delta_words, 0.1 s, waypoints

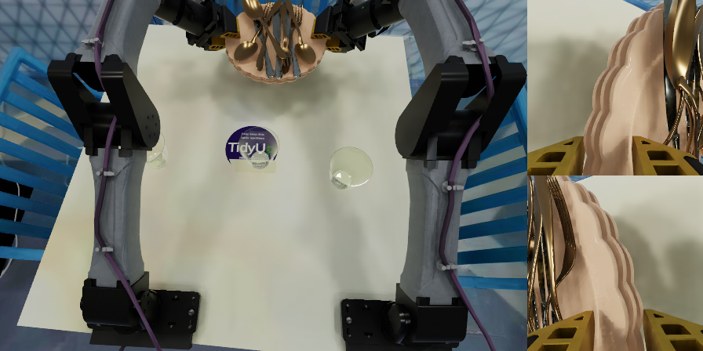R 118 458 515, -68 67 30, 71 71 3, 27. L -82 458 521, 69 69 23, 71 -70 -7, 27. Camera 574, -2 93 37, 100 2 0

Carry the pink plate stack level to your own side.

R left 23 up 24 near 2 tipaway 3 ccw 3 tipleft 2 close 10 L right 18 up 29 near 3 tipaway 3 cw 2 tipright 2 close 10
